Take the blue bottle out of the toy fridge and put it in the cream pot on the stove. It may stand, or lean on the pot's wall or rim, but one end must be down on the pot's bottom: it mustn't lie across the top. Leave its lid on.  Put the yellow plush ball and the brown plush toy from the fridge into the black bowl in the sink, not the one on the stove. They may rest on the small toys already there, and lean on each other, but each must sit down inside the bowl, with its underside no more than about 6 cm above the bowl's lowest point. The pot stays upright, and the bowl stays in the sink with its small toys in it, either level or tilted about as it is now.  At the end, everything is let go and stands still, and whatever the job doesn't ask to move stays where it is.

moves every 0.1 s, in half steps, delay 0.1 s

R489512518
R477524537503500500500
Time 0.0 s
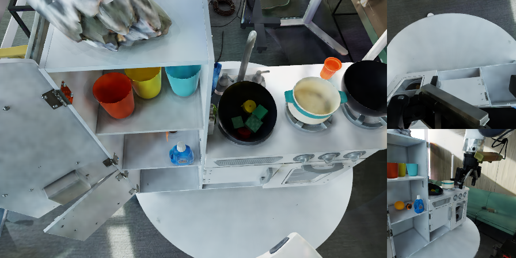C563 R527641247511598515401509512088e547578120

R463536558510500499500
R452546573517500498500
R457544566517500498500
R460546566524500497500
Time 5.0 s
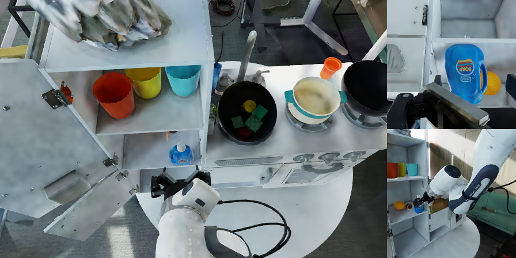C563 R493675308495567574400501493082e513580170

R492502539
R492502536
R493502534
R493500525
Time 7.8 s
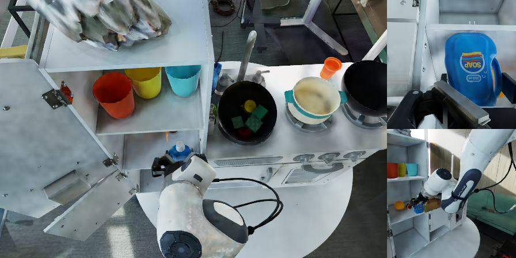C563 R491679321494567574400500492066e512584183

R501500499500500500460
R501500499500500500460
R501496499500500500460
R501490499
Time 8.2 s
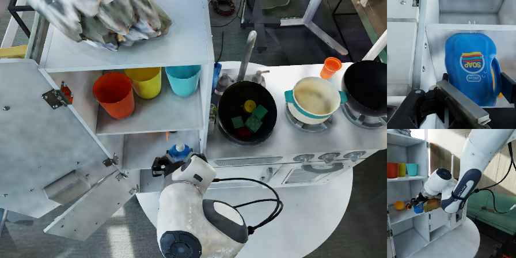C563 R491679321494567574400501492064e512584183

R501484499
R501476499
R501478499
R499480496
R497484494
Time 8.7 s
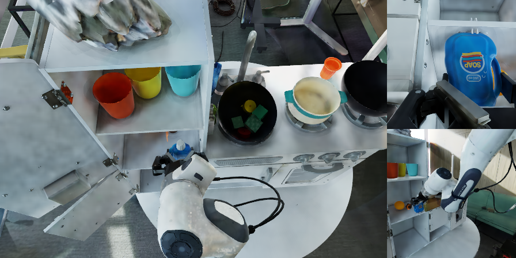C563 R492678322495567574400501492064e513583183

R497484494
R499484493
R499484493
R499488493
R500494494
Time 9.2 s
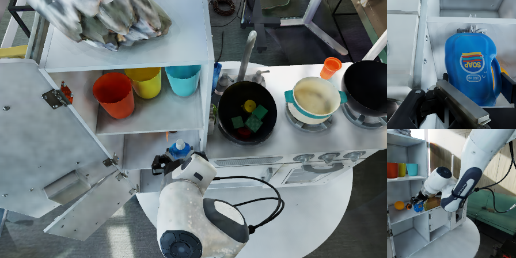C563 R492676322494566575400501492064e513583183

R500500494
R502504496
R502506496
R502506496
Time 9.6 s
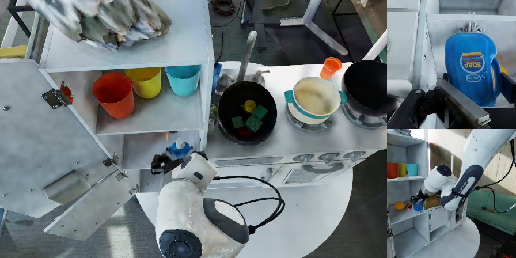C563 R491675321494567574400500492064e515582182

R500506497
R500506497
hold
hold
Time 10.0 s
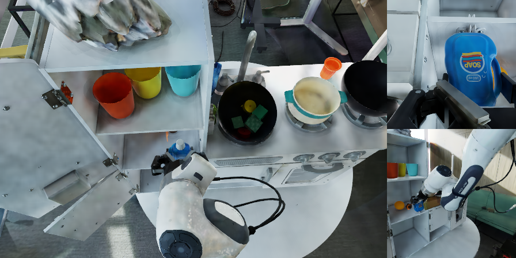C563 R492675321495567574400501492064e515582182

hold
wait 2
R500496492
R501492483
R504488475500502500490
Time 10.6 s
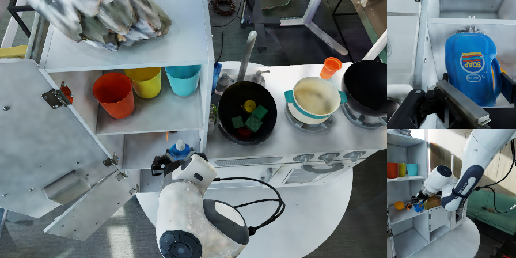C563 R492676320495567574400501492064e514582181

R506486471
R509486468500504500490
R512488468
R512488468499506501490
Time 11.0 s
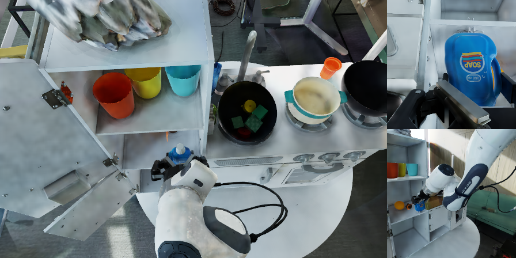C563 R492673317495567575400502492064e514581177

R513488470499508501490
R514488468500508503490
R514488468500510503490
R522484464500512503490
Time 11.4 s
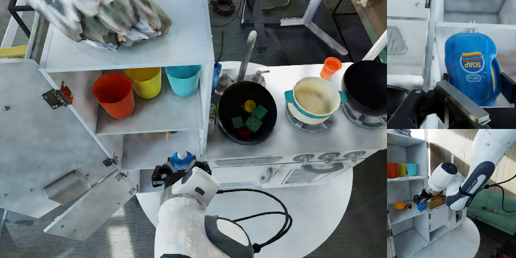C563 R494671313497566575400503493064e514579172

R526480460500514503490
R538468455501516501490
R549462450503518500490
R569448454503520500490
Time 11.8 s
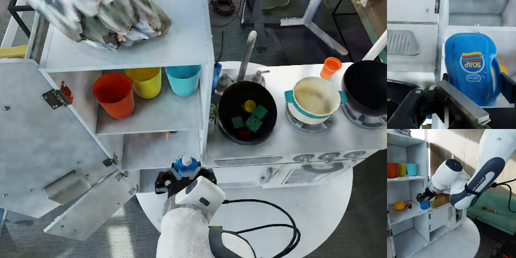C563 R497668308499566575400504496064e516578166

R586438461504522499490
R599430478506520497490
R607426493507518496490
R609426510506516495490
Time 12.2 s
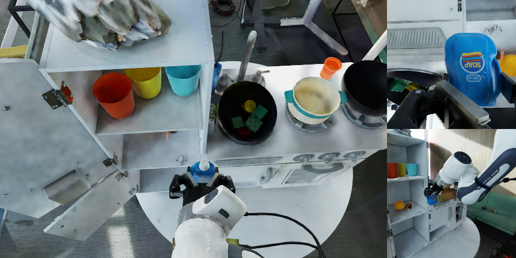C563 R507661302505566575400503504064e521575156

R609428520504514496490
R598434528504512496490
R586440533503510497490
R565450533501506499490
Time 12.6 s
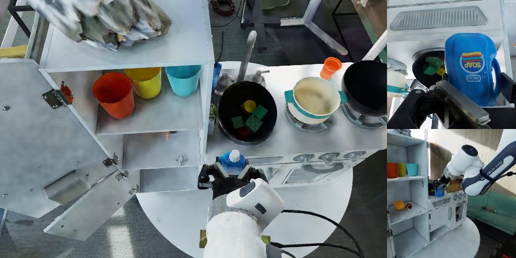C563 R525650305512563577401505511064e526573153

R560450540500506500490
R560450548
R553454547501504501490
R555452552
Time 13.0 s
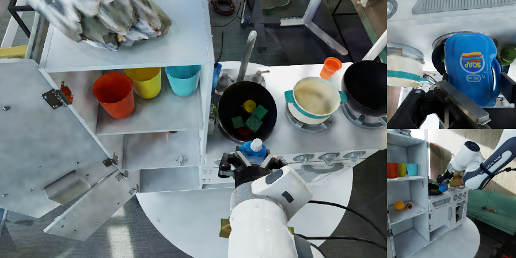C563 R536644309515562577401506515064e531572155

R556452557501504501490
R554454554
R556452560500504500490
R560450564500504500490
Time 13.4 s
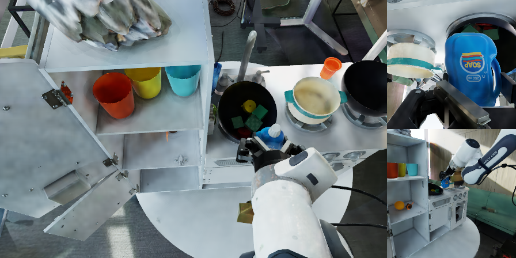C563 R545638315516561577401506516064e535570159

R555452561
R560450564501504501490
R564452569
R558456564501504501490
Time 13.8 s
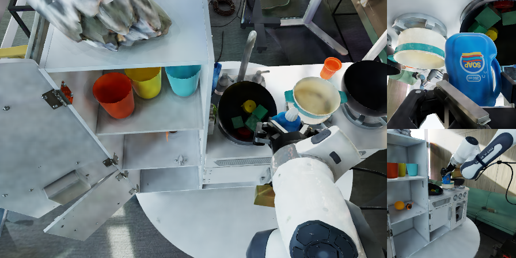C563 R552634321518561577402506518064e540570163

R563456570
R566456573500504503490
R562458568
R564462574
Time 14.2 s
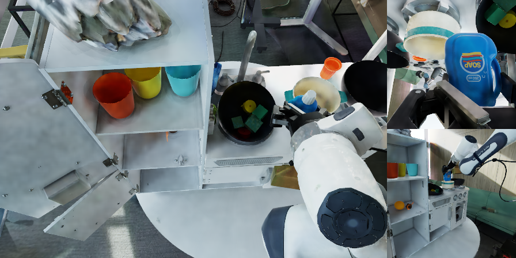C563 R562629330519561577402505520064e546570170

R565466578500502503490
R561470574
R564482577498500504490
R565494581497500506490
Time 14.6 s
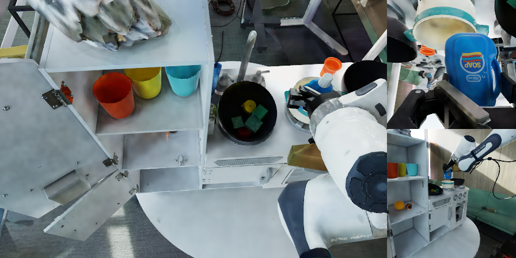C563 R570626338519562576402504521064e553571178

R561518577494498505490
R556536574494496508490
R542552562495496507490
R531558550495496507490
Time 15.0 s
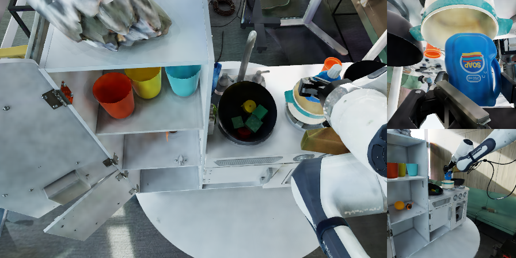C563 R578632346517565574402503520064e561574186

R521538538
R513528529
R509518525
R506512522
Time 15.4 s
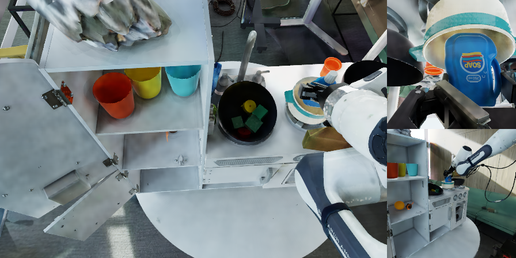C563 R581642350514569571402501518064e567578192

R505510520507500502490
R503506519508502503490
R502502517507502505490
R503500516507504505490
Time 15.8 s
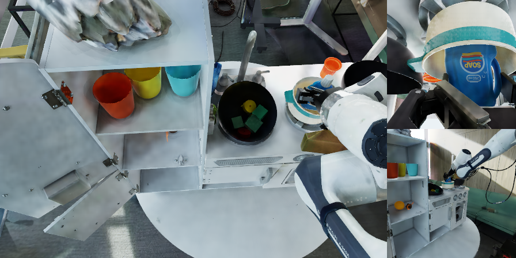C563 R582647351513569571401502516064e568579195

R502498514508504503490
R502496514508504503490
R501496513508504503490
R502496511506504503490
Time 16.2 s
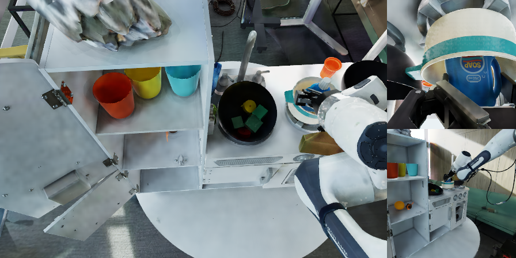C563 R582650351513569571401502516064e568580196

R501496510506504503490
R501496510506502503490
R501496510506502503514
R502496509504502504513
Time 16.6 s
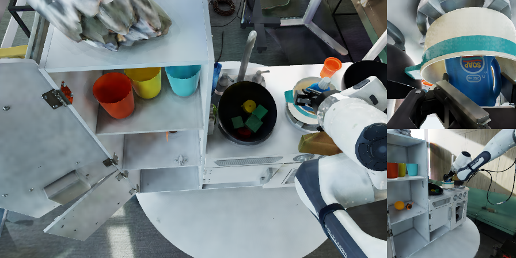C563 R582650351514568572401503517064e568580196

R502496509504504504513
R502494509504504504506
R502486509506502503500
R502484509
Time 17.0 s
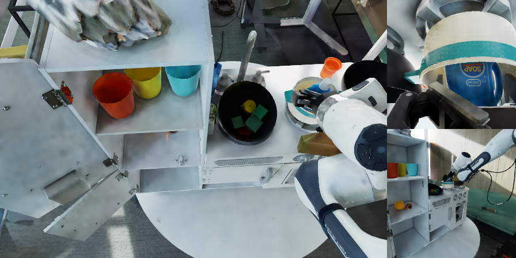C563 R582651351513569572401501517077e569580197

R501486507
R501492504
R501496501
hold
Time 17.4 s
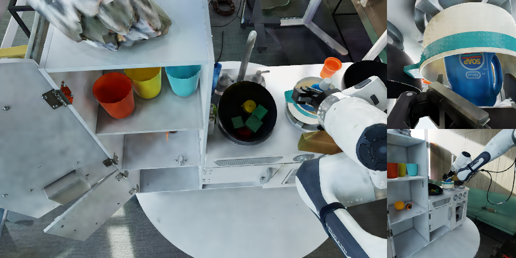C563 R582649352513567573402500518077e569580197

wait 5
R498490489
R493480477
R485474465500498497500
R480470451
R470474433497496494500
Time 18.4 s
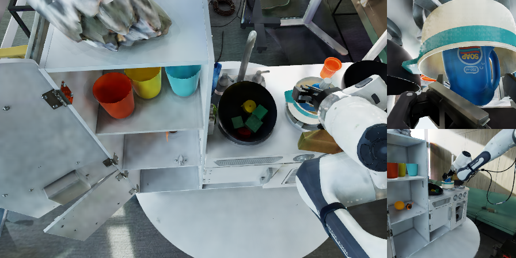C563 R581647353513566574402500517077e568580196

R462480419496496493500
R451486404496494490500
R443492392498492489500
R451498401496492490500
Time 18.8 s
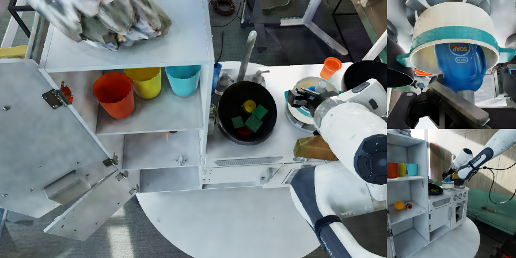C563 R575643347512565575401501515077e564576190

R450504397496494487500
R449508398495494486500
R451510404496494487500
R444514405496494487500
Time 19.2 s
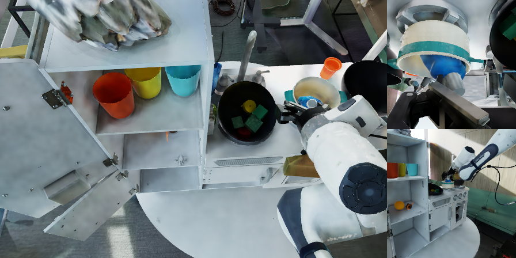C563 R567642338511564576401504511077e558573183

R437516406499494487500
R441516413498494489500
R439518415499496487500
R438520416499496487500
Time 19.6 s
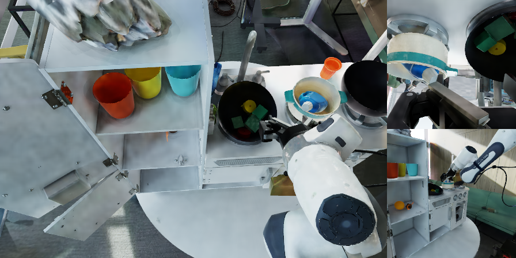C563 R556644329509564576401509505077e551571175

R445520423499496487500
R443524425499496487500
R444526426499498487500
R450526432501498489500
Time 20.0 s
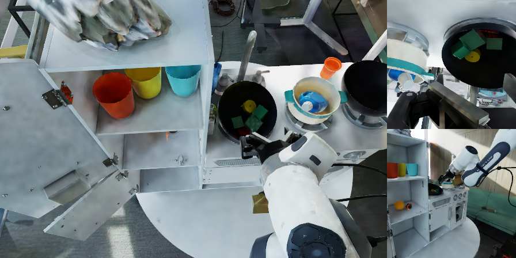C563 R544646321508563577401512500077e544570169

R448530434502498487505
R445532436502498485505
R453532442502500485500
R452534444502500485500
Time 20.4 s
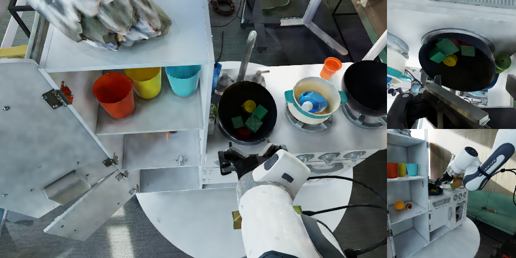C563 R534649316505562578401514495082e537570165

R451536445502500485500
R459534451504500486500
R456538454505500485500
R454540455507500483500
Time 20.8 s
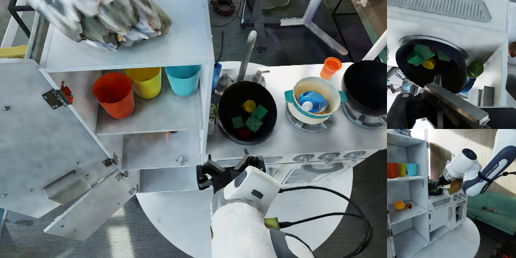C563 R522652310504562579402518491082e529572161

R462540461505500485500
R459544464507500483500
R458546471508500482500
R463544477508502485500
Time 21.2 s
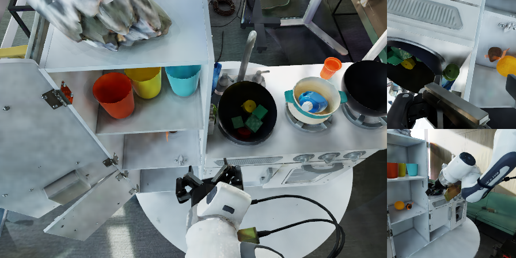C563 R509657305502560580404523485082e518576157

R461548487509502483500
R459550496512502484500
R467548503512502484500
R466548519512500484505
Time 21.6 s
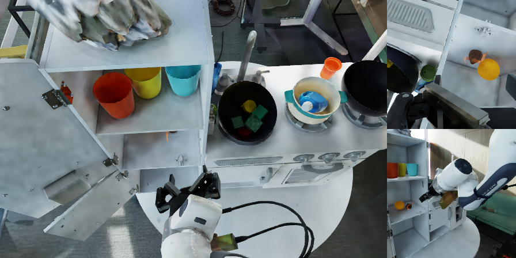C563 R497663302500558582405527482082e507582155

R463546536514500485505
R468540545514500485500
R468542561513500488500
R468544572513500488500
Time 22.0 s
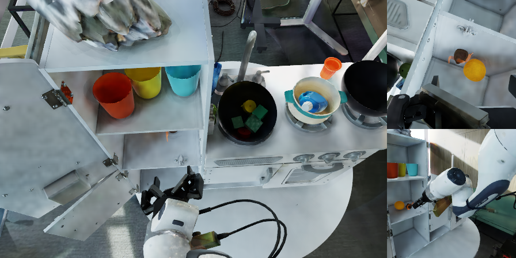C563 R488668304499554584407531479087e496591156

R474542572512500489500
R475544579512500489500
R473544586512500492500
R479542584512500492500
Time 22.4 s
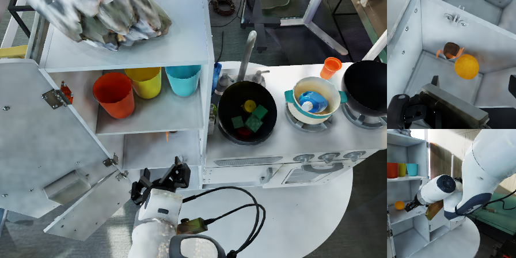C563 R480671312498551586409535477087e489599163

R480544591510500493500
R481546592510500493500
R485544588509502495500
R489544583507502496500
